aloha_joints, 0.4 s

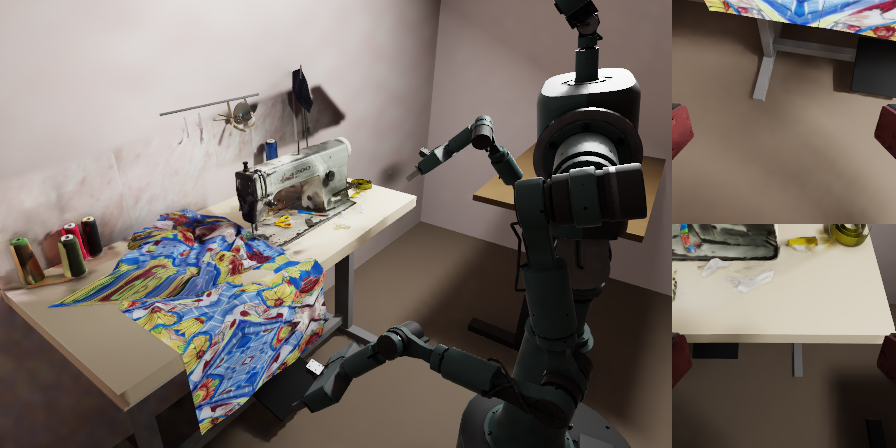R joints 124 -103 58 115 -30 -103 -153, 549 -327 163, 70 -13 -70, -18 -98 1, 86. L joints -82 -89 104 -103 18 44 -21, 553 418 -120, 66 1 -75, 0 -100 -2, 86. Base. Camera 167 1053 690, 40 -80 -45, -90 -44 0
[-1.434, -1.548, 1.822, -1.797, 0.318, 0.773, -0.366, 1.00, 2.159, -1.804, 1.020, 2.005, -0.528, -1.805, -2.666, 1.00, 0.000, 0.000, 0.000]

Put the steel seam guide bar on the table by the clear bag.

[-1.434, -1.548, 1.822, -1.797, 0.318, 0.773, -0.366, 1.00, 2.160, -1.803, 1.020, 2.005, -0.528, -1.805, -2.666, 1.00, 0.021, 0.002, 0.040]
